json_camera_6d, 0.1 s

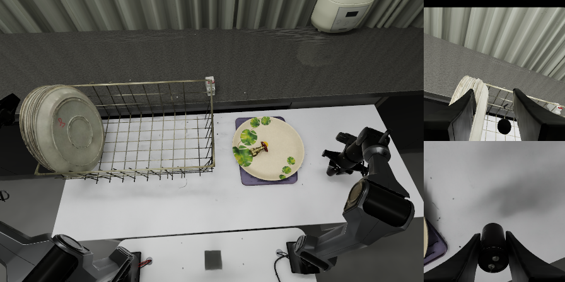R 457 106 827, -1 49 87, 88 43 -23, 28. L -485 -88 514, 0 -71 70, 94 -23 -23, 46. Camera 865, 0 -47 -88
{"right": {"position": [0.457, 0.106, 0.827], "rotation": [0.481, -0.760, 0.436, 0.876, 0.426, -0.225], "gripper": 0.028}, "left": {"position": [-0.485, -0.088, 0.514], "rotation": [-0.330, -0.661, -0.674, 0.944, -0.234, -0.232], "gripper": 0.046}}

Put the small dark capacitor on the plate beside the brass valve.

{"right": {"position": [0.427, 0.090, 0.840], "rotation": [0.355, -0.811, 0.465, 0.935, 0.314, -0.167], "gripper": 0.000}, "left": {"position": [-0.485, -0.088, 0.514], "rotation": [-0.331, -0.661, -0.673, 0.944, -0.235, -0.234], "gripper": 0.047}}
